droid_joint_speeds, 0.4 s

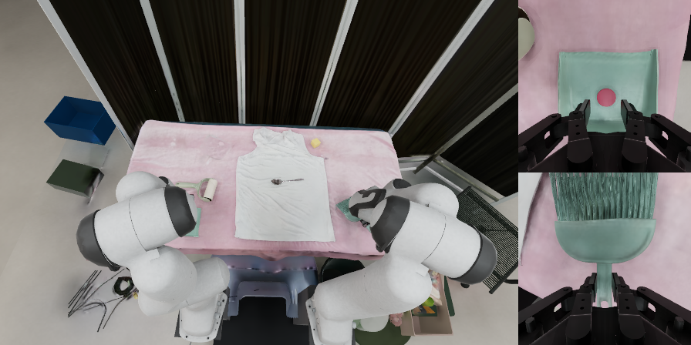R joints 10 1 -38 -159 -2 159 -103, 330 -428 61, -4 -1 -100, 53 -85 -2, 19. L joints 22 0 2 -167 -2 167 69, 303 392 46, 0 -1 -100, -100 -5 0, 40. Camera -89 50 1164, 50 1 -86, 6 -100 2

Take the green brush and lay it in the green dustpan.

[0.10, -0.17, 0.24, 0.10, 0.02, -0.33, 0.88, 1.00, -0.08, -0.28, 0.12, 0.10, -0.34, -0.50, 0.33, 0.53]
